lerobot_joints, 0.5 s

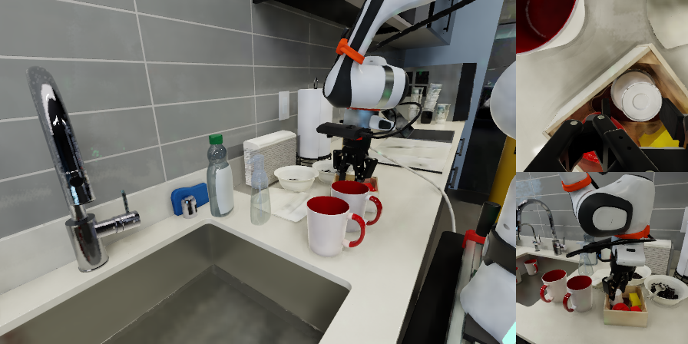R joints -33 6 1 -149 16 149 63, 363 -215 226, 4 14 -99, 94 -34 -1, 53. Camera 94 462 519, 64 -69 -33, -74 -67 -4
{"j1.pos": -33.5, "j2.pos": 5.7, "j3.pos": 0.7, "j4.pos": -148.7, "j5.pos": 16.2, "j6.pos": 149.2, "j7.pos": 62.6, "grip.pos": 60}

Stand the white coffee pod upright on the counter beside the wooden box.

{"j1.pos": -33.2, "j2.pos": 7.2, "j3.pos": 1.0, "j4.pos": -148.4, "j5.pos": 16.7, "j6.pos": 151.2, "j7.pos": 62.0, "grip.pos": 59}
